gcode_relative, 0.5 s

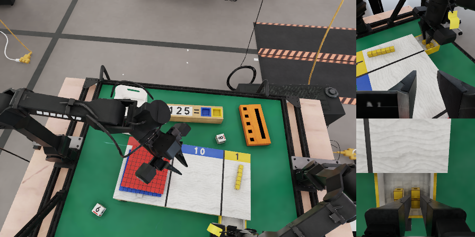R -208 -179 72, 16 -2 -99, -5 -100 1, 14. L -58 15 243, -43 -70 -56, -86 51 1, 23. Camera -198 21 824, 45 3 -89, 9 -100 2

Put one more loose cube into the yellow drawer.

T1 G91 G1 X0.7 Y-0.4 Z31.9 A0.0 B0.0 C0.0 S22.9
T2 G91 G1 X0.0 Y0.0 Z0.0 A0.0 B0.0 C0.0 S24.2
